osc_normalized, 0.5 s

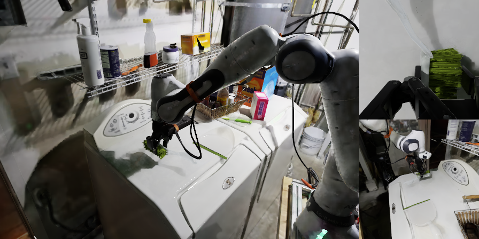R 648 -14 67, 2 0 -100, 29 96 1, 51. Camera 255 665 673, 36 -79 -50, -90 -43 4

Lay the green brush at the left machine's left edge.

[0.198, 0.282, -0.007, 0.005, -0.005, -0.030, 0.76]
